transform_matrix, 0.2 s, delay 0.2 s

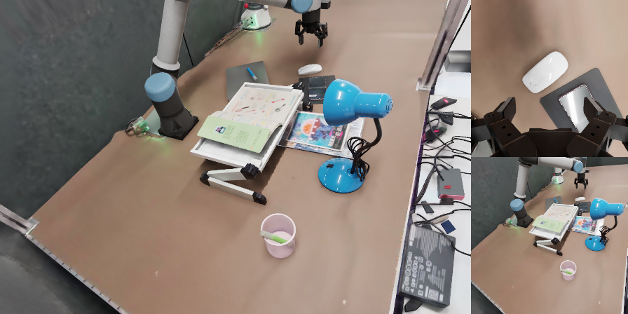R 435 539 147, 0 0 -100, 98 -21 0, 85. Camera 796 -599 729, -45 52 -72, 86 47 -20
matrix: 0.212 0.977 -0.003 0.435 0.977 -0.212 -0.002 0.539 -0.003 -0.003 -1.000 0.147; gripper: 0.085

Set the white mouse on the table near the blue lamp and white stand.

matrix: 0.557 0.830 -0.004 0.432 0.830 -0.557 -0.001 0.546 -0.003 -0.003 -1.000 0.121
